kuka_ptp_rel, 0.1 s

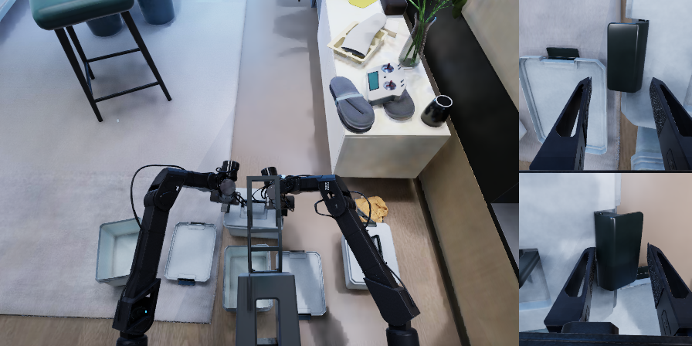R joints 52 113 -120 21 -64 15, 428 -85 157, 17 -23 -96, -13 -97 21, 42. L joints -43 100 -100 11 52 1, 445 145 189, 22 16 -96, -12 -98 -19, 42. Camera -119 7 1291, 53 0 -85, -3 -100 -2

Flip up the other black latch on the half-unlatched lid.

R: PTP_REL {A1 0.38, A2 0.30, A3 -0.80, A4 0.61, A5 -0.38, A6 0.23}
R: GRIP(43.1)
L: GRIP(42.5)
